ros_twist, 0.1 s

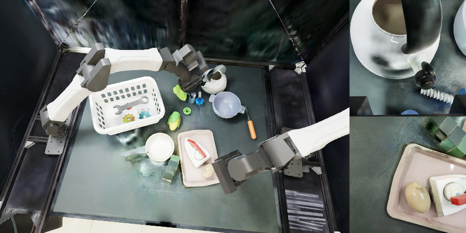R -107 -204 90, -8 43 -90, 87 47 14, 50. L 254 -49 16, 9 -59 -80, -94 -32 13, 28. Camera -259 -10 832, 41 2 -91, 9 -100 2

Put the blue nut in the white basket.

right_twist: {linear: {x: 0.000, y: 0.000, z: 0.000}, angular: {x: 0.00, y: 0.00, z: 0.00}}
right_gripper: {position: 0.050}
left_twist: {linear: {x: 0.016, y: 0.007, z: 0.053}, angular: {x: -0.10, y: -0.03, z: 0.00}}
left_gripper: {position: 0.000}
